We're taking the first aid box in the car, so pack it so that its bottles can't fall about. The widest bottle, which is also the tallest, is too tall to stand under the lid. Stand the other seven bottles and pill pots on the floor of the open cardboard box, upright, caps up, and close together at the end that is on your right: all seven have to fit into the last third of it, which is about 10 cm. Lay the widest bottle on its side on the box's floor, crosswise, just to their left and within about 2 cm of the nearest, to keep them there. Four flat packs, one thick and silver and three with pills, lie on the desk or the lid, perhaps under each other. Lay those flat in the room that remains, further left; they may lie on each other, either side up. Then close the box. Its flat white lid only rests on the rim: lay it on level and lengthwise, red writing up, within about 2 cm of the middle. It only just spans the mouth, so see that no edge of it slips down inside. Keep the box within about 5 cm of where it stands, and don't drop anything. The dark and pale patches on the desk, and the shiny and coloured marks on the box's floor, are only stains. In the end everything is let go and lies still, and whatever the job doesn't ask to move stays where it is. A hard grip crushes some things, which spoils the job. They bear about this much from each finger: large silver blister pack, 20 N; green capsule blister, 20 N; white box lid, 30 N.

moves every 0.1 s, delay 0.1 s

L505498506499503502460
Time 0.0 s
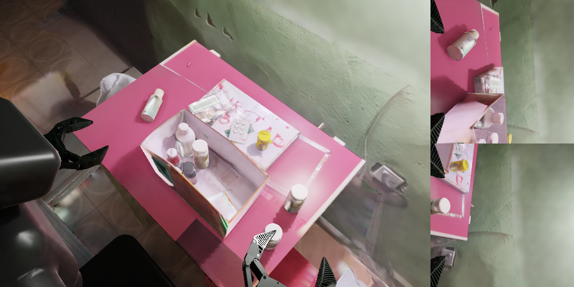C560 R538660291548527583586504449095e443679208 L425693371580525555557498418095e313640287

L510495512499505505460
L525485524499510509464e482524558
L536481531498515512479e488545586
L551471531501519513494
L557469530502518513500
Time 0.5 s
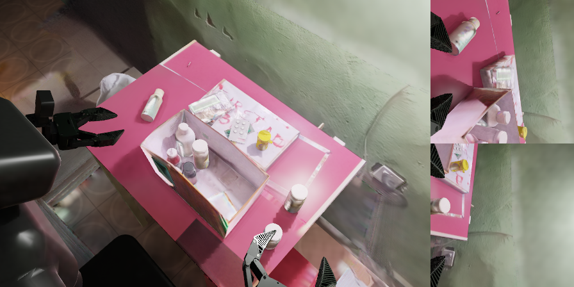C560 R538660291548527583586504449095e443679208 L437692379581546536541499409055e315654315

L566467522502518512500e582566637
L572465518502518512500e612547636
L578469507502517512500e629524623
L584467499502518512500e626491618
L588467491503519512500e620467605
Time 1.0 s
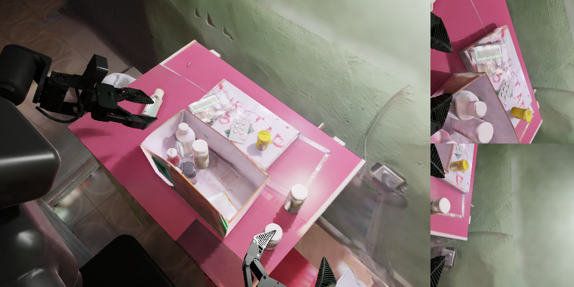C560 R538660291548527583586504449095e443679208 L464686382578560516521499402055e349672358

L588470488503518513500e614451586
L585474485502516512500e605444564
L581478482501514511500e596443541
L571487482501511509500
L562495484501508507500
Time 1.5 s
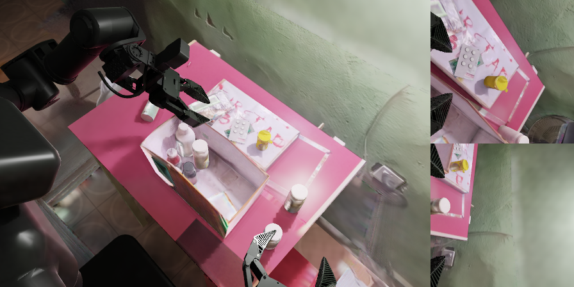C560 R538660291548527583586504449095e443679208 L501678373568574499498501400055e390656384

L551510486500505504500e541473500
L544520490500503502500e524478501
L527523498
L516518497
L507509499
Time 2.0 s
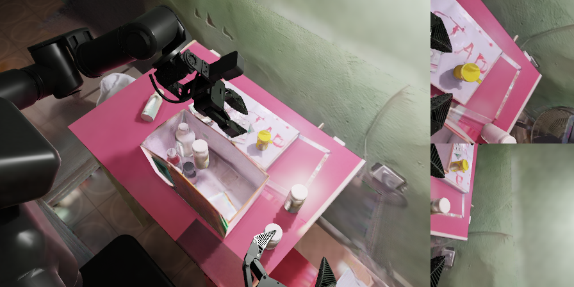C560 R538660291548527583586504449095e443679208 L520686369564576496493500400055e406647384

L502503499e500493504
Le499493504
L500500503
hold
hold
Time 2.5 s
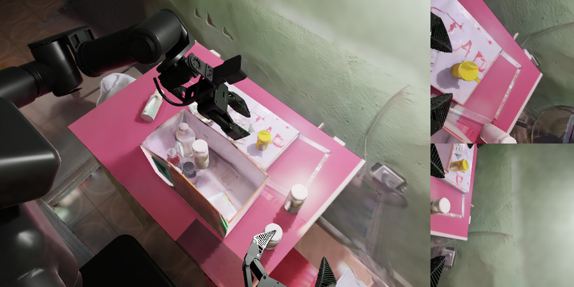C560 R538660291548527583586504449095e443679208 L520687369564576495492500400055e407646384

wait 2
L504504500
L508508500
L514515498
L520520498e510493497
L519522497e511493497
L515520499
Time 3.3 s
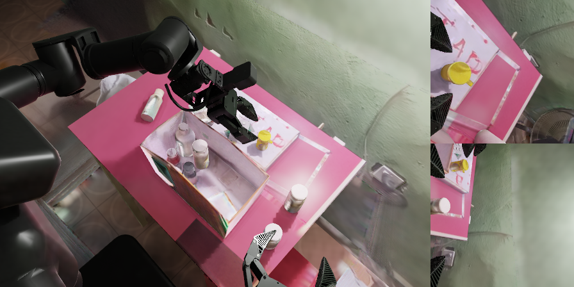C560 R538660291548527583586504449095e443679208 L528694369565576495493500400055e410645383

L511514498
L507510498
L504504499
L502502498
L501500498
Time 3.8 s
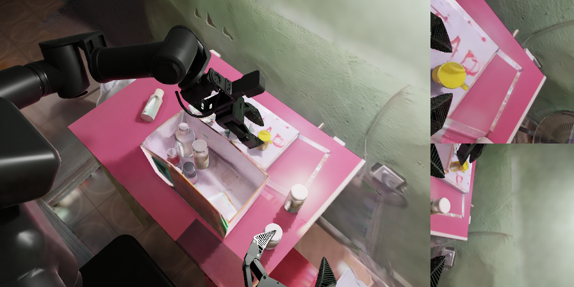C560 R538660291548527583586504449095e443679208 L531699369564577496493501400055e413644381

hold
hold
L500500499499501500460
L500500499499500500460
L500500502500499500460
L500500500500500500470
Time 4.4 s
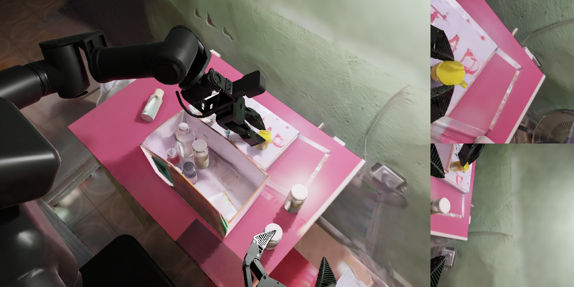C560 R538660291548527583586504449095e443679208 L531698369564576495493500400032e413644381

L500500499500500500470
L500500499500500500470
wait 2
L500493498500501500490
L499486497
L497470489500506500490
L494458482500510499490
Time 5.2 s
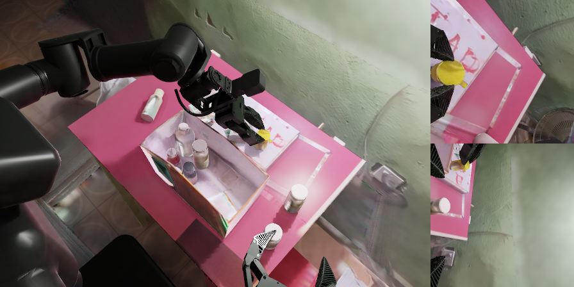C560 R538660291548527583586504449095e443679208 L529694366563578492489499401032e413641382

L491449474501515498490
L487449469501518499490
L486454464501520499490
L485460464502520499490e498464510
L482478461502519499490e496473508
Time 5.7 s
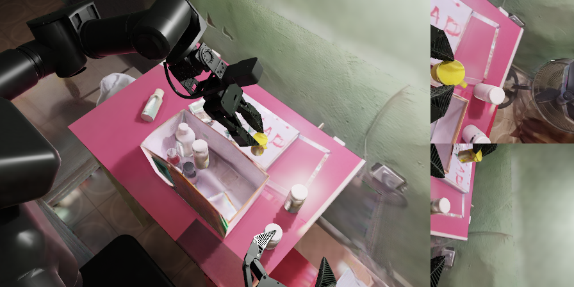C560 R538660291548527583586504449095e443679208 L522672347558577471457498410032e414630386

L481492457502519499490
L479509456502518500490
L481515457501517500490
L485514469501512500490
L490510480501508500490
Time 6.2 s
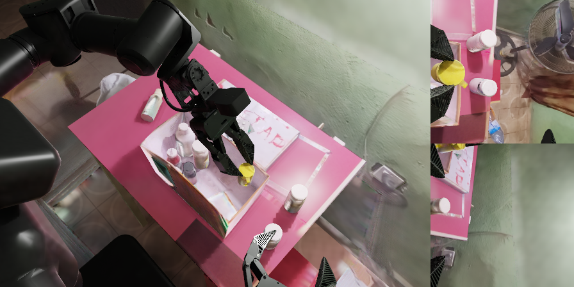C560 R538660291548527583586504449095e443679208 L513674326547577457432500426032e413625388

L496504491500504500490
L499502498
hold
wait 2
L500505500
L499511500
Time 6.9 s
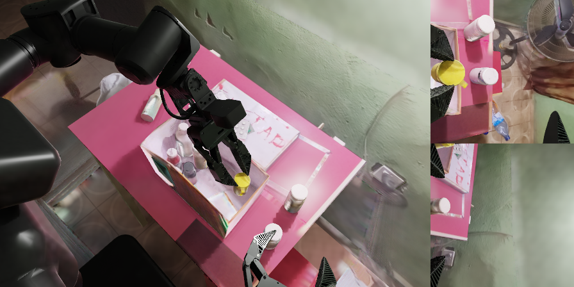C560 R538660291548527583586504449095e443679208 L512675324546577455430501429032e413627387

L498526500
L499537500
L497545499
L497547500
L497545501
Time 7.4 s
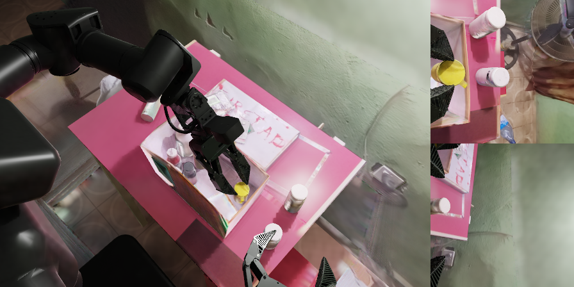C560 R538660291548527583586504449095e443679208 L512692324547576455430502429032e411634387

L497543500e494525494
L498532500e495521494
L497523497
L500512497
L499509499
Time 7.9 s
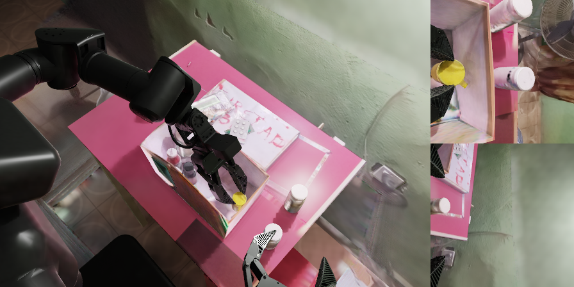C560 R538660291548527583586504449095e443679208 L512706324546577455430501429032e409642385

L500504499
hold
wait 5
L499501500500500500514
L499501500500500500507
L499501500500500500505
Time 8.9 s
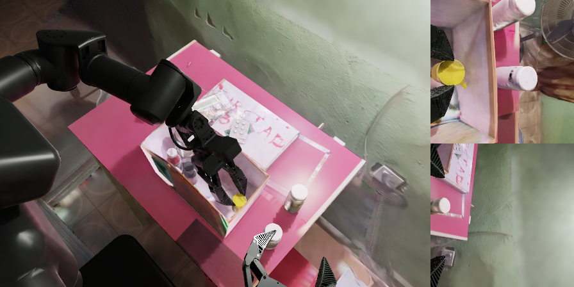C560 R538660291548527583586504449095e443679208 L511707324546577455430500429038e408642385

hold
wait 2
L497493504
L494488507
L486478517501497501500
L478472525501494502500
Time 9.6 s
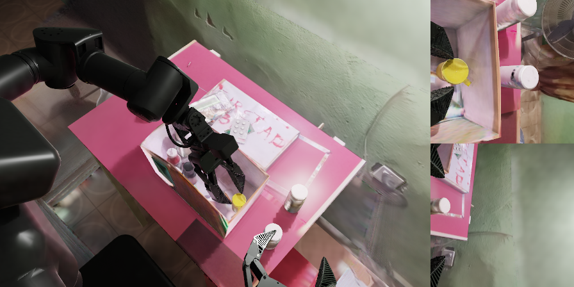C560 R538660291548527583586504449095e443679208 L508704327545577456431499428038e405641387

L474470536502488503500
L470473542503484505500
L468476545504481505500
L467480546504479506500e480503505
L469483542503480506500
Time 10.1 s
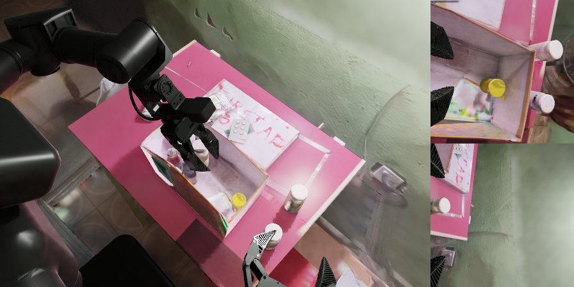C560 R538660291548527583586504449095e443679208 L491692348548584476456499410038e394636393

L473484540503482506500
L481490530502487505500
L489492521502491503500e486476510
L495496509501496501500e490480507
L498498506
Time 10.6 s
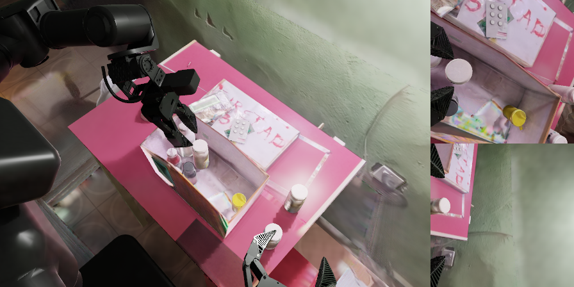C560 R538660291548527583586504449095e443679208 L483687360545588488475499403038e388633396

hold
hold
hold
L501502499500500500521
L502504498500500500521
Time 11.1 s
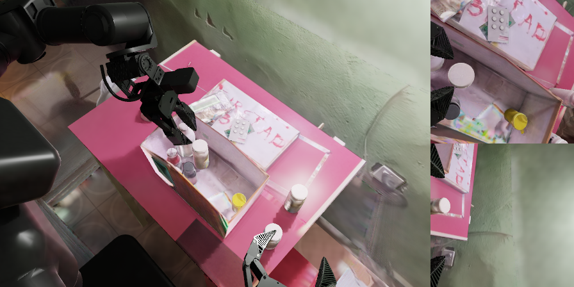C560 R538660291548527583586504449095e443679208 L482687361545588489475500403042e388631396

L504509497500500500516
L506514494499500500507e501496501
L507518493e503496500
L507520498
L507516498
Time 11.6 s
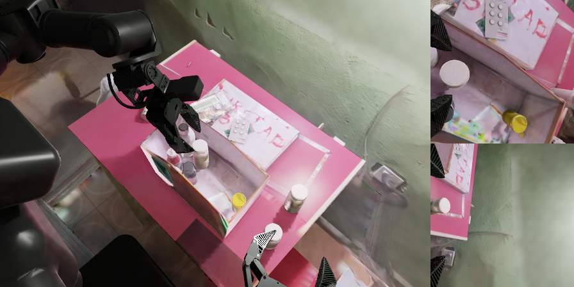C560 R538660291548527583586504449095e443679208 L485693360546588489475500403059e388631396

L505513496
L503507497
L501503497e501497501
Le500496501
hold
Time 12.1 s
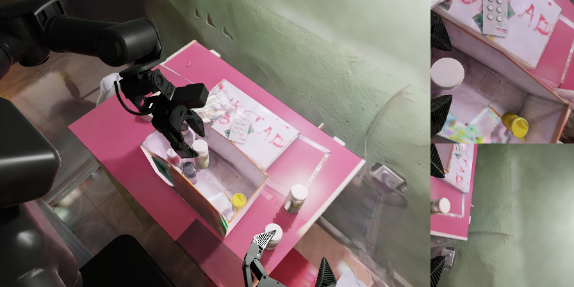C560 R538660291548527583586504449095e443679208 L487697359546588488475500403059e390632395

hold
hold
L499500500500500500460
L499500500500500500460
L500500500500500500460
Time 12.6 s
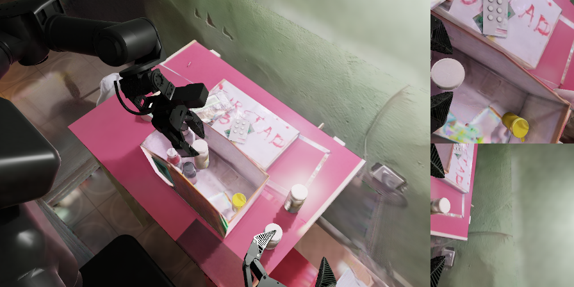C560 R538660291548527583586504449095e443679208 L487697359546588488475500403045e390632396

L500500500500500500463
L500500500500500500463
L500500500500500500463
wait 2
L501492499
L501484497
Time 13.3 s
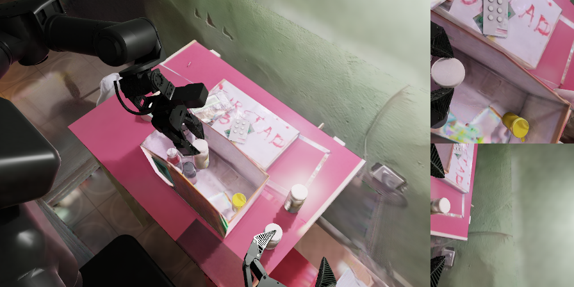C560 R538660291548527583586504449095e443679208 L487696358545588488475499403038e391630396

L507467492
L512455486
L519448477
L521449471
L523458466
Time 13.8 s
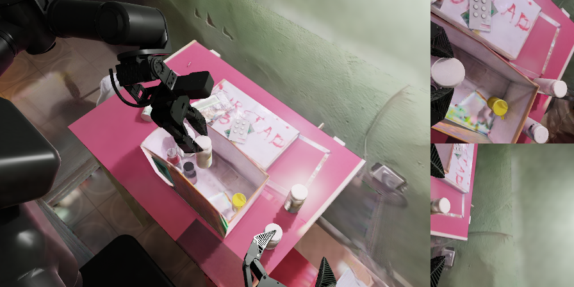C560 R538660291548527583586504449095e443679208 L492676348545589487475498403038e400620394

L524466465e532468487
L518479472
L513488482
L506496493
L502498498
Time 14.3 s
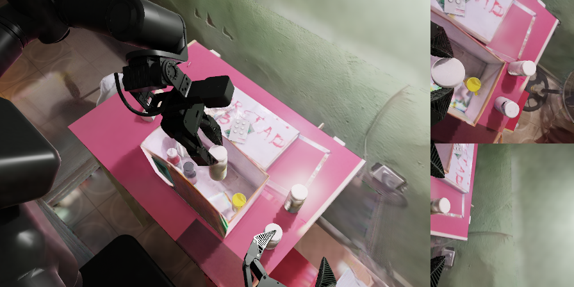C560 R538660291548527583586504449095e443679208 L499666336545588488475500403038e411611390

hold
hold
L501505501
L501510502
L501525501
L500536500
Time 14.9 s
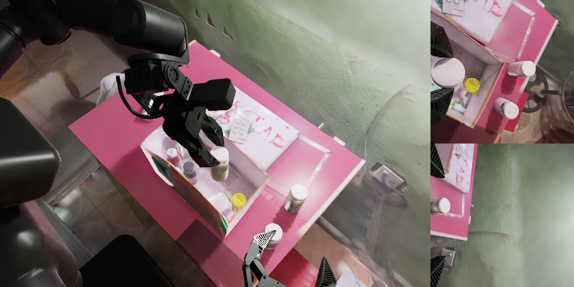C560 R538660291548527583586504449095e443679208 L500669337546588489475501403038e411612389

L497544498
L497545497
L497543497
L497540497
L498530497
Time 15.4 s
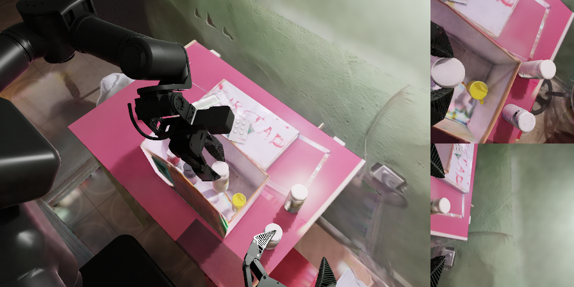C560 R538660291548527583586504449095e443679208 L500690337546588489475501403038e410626389

L498521497e498518497
L499512498e498513498
L499508498
L500503499
hold
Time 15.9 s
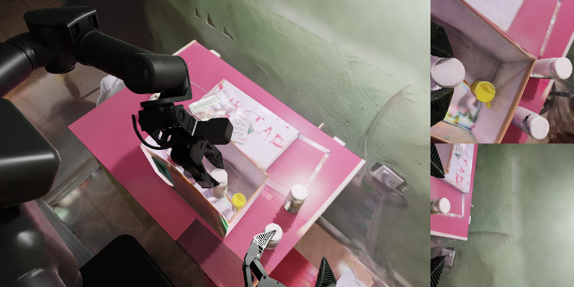C560 R538660291548527583586504449095e443679208 L500697336546588489475500403038e409631388

hold
hold
L500501499500500500514
L500501499500500500507
L500501499500501500505
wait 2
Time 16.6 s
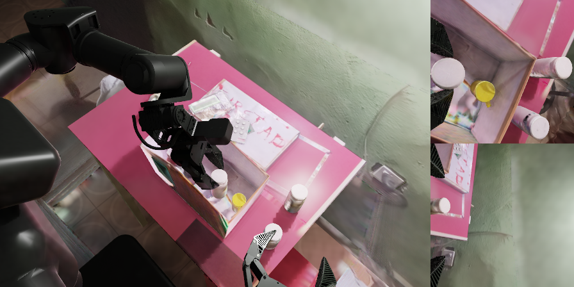C560 R538660291548527583586504449095e443679208 L500697336546588488475500403044e408631389

hold
L496491501
L491483502
L484474510499505498500
L477471515499510498500
L475478524498518496500
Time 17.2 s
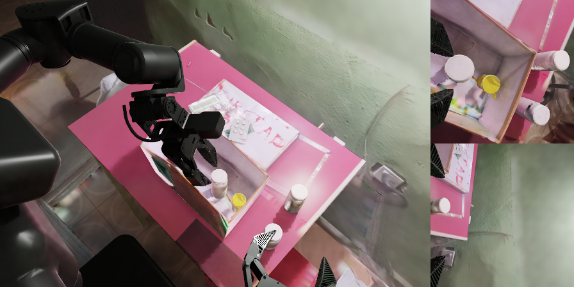C560 R538660291548527583586504449095e443679208 L492689338544588483467498406044e403629392

L474488525497526495500
L468496529496530495500
L466498529496532495500e438483515
L467499525498527497500e448482511
L459500529498533497500e446484508
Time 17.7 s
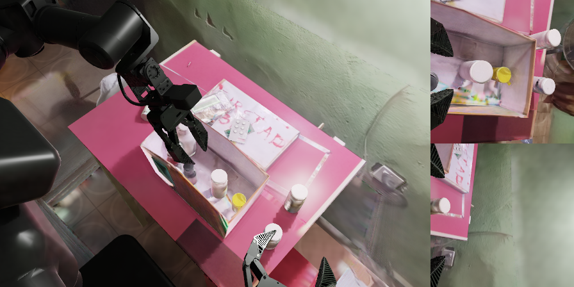C560 R538660291548527583586504449095e443679208 L485686347542582461435497424044e385626397

L457501532498536497500e451491504
L457504534498535497500e462499501
L460506534497532497500e476505499
L476506524497519498500
L487505515498511499500
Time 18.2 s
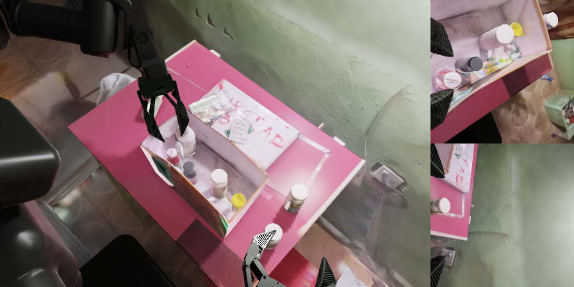C560 R538660291548527583586504449095e443679208 L468685360520577439405500469044e370624399

L493503508499505500500
L498502504
hold
hold
L500506496
L500510491
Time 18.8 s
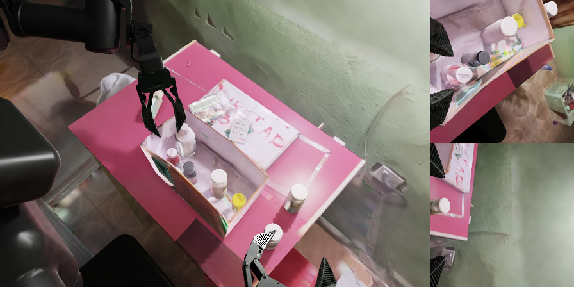C560 R538660291548527583586504449095e443679208 L467686361518576438404500473044e370626399

L501517484
L503521481
L502518484
L500513490
L500506496
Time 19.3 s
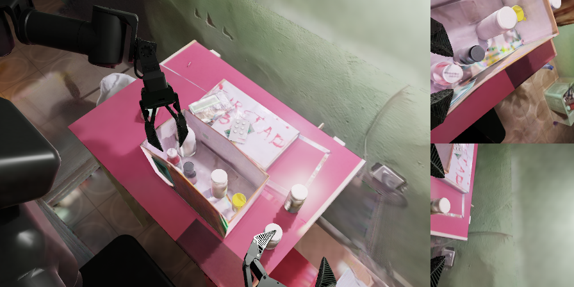C560 R538660291548527583586504449095e443679208 L468694354518576438404500473044e372628398

L500503498
hold
hold
hold
hold
L500501500501500500460
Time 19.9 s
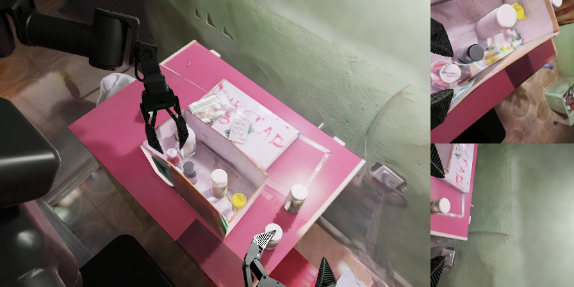C560 R538660291548527583586504449095e443679208 L468694354517576438404500473044e372628398

L500500500501500500460
L500499500500500500466
L500499500500500500476
L500499500500500500476
L500499500500500500476
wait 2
L500491500
L500483500
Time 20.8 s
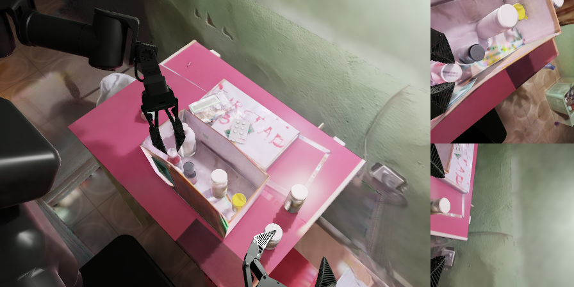C560 R538660291548527583586504449095e443679208 L468694353517577438404499473025e372627398

L501464501
L501450502
L508441500501495498490
L514440498501490498490
L524442494501483498490e510485501
